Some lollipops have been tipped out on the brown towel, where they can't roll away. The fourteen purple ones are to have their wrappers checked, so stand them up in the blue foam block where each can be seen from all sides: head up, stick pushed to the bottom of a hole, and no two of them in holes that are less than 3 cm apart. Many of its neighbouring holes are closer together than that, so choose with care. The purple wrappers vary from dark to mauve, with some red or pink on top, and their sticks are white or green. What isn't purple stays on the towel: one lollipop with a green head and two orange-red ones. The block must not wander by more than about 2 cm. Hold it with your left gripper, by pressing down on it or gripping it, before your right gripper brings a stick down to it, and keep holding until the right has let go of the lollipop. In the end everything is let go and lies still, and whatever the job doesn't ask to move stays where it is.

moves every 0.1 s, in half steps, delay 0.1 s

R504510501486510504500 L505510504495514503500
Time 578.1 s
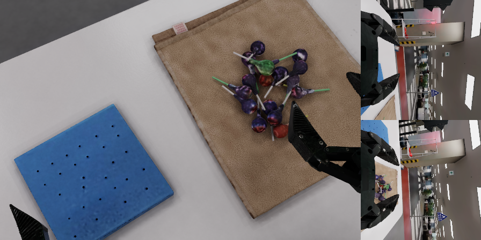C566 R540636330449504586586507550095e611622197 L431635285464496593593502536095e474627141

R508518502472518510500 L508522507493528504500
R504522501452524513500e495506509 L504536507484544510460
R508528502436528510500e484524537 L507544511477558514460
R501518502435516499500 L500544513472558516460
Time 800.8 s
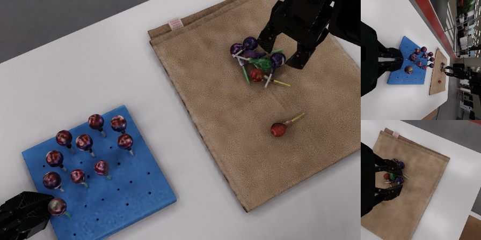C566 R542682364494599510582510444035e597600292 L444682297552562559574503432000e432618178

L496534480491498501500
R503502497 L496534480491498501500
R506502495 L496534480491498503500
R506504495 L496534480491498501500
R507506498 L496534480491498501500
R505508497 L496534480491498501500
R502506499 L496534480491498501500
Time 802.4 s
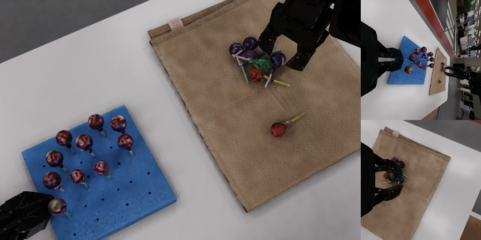C566 R542683364494599510582510444027e598599292 L444682297552562559574503432000e432618178

R503490497500500500474 L496534480491498501500
R504480495500500500474 L496534480491498501500
R504460493499500502474 L496536480491498501500
R504446493 L496536480491498501500
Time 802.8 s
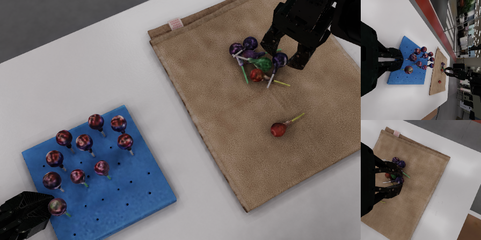C566 R543680362495600508582509444027e600598292 L444682297552562559574503432000e432618178

R504444495 L496534480491498503500
R502446492e534472504 L496534480491496503500
R502460494e527470506 L496534480491498501500
R504472501 L496534480493498502500
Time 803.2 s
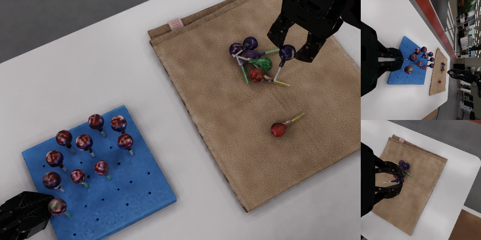C566 R544670360494599509582510443027e605595292 L444682297552562559574503433000e432618178

R498488499 L496534480491498501500
R500494500 L496534480491498501500
L496534480491498501500
L496534480491498501500
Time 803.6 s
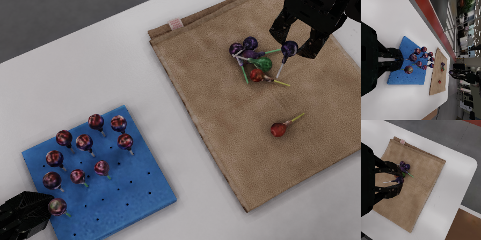C566 R544668360494599509582510444027e607594292 L444682297552562559574503432000e432618178

L495534482491498501500
L495532482491498501500
L496532480491498501500
L496532480491498501500
R480488483511496499490 L495532482491498501500
R461478465521492498490 L495534482491498501500
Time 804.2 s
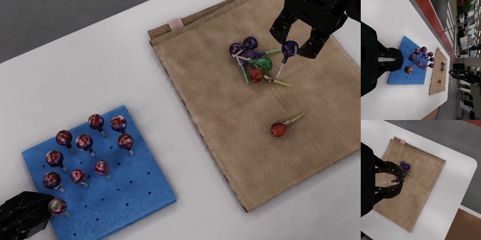C566 R544667360495599512582511444027e608595291 L444682297552562559574503432000e432618178

R424476433538476499490 L496534480491498501500
R407480415552466499490 L496534480493498504500
R392488396553458504490 L496534480493498504500
R394494394551454505490 L496534480491498501500
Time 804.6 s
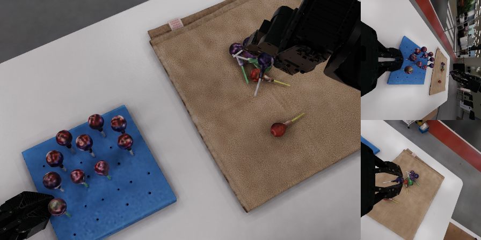C566 R526661347489588546591527469027e613599286 L444682297552562559574503432000e432618178

R398496396548450508490 L496534480491498501500
R397500393546448512490 L496534480491498501500
R400504396546446512490 L495532482491498501500
R399508394545442512490 L495532482491498501500
